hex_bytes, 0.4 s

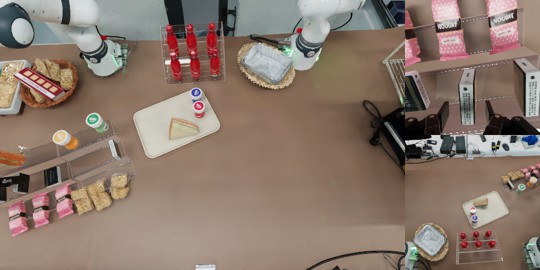R -753 798 148, -5 96 27, -98 1 -20, 55. Camera 949, -4 92 38, 100 4 0

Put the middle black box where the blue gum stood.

7FB7FE8638008008005F4
